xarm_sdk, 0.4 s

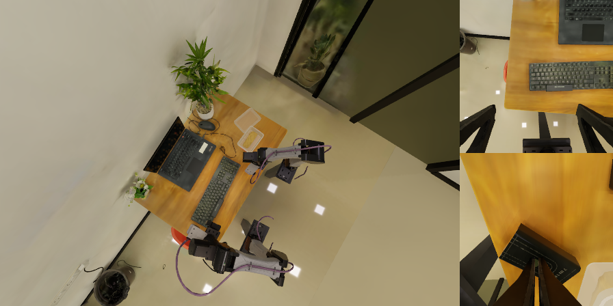R 179 -164 41, -2 1 -100, 98 -18 -3, 3. L 274 290 311, 45 -1 -89, -1 -100 0, 90. Camera 259 74 1307, 8 -17 -98, -89 -46 1
right.set_servo_cartesian([179.0, -163.6, 41.3, -178.5, -0.4, 79.4])
right.set_gripper_position(32)
left.set_servo_cartesian([274.3, 290.2, 310.6, 179.9, -26.8, -0.6])
left.set_gripper_position(850)

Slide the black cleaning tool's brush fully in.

right.set_servo_cartesian([182.2, -166.9, 58.5, -178.3, -0.4, 79.8])
right.set_gripper_position(25)
